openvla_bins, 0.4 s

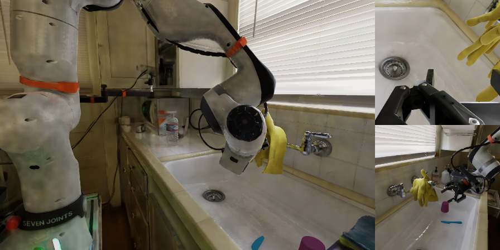R 204 101 671, 28 31 91, 94 -29 -19, 73. Camera 518, 0 -98 -19

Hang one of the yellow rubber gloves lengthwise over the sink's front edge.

145 135 122 140 158 145 205
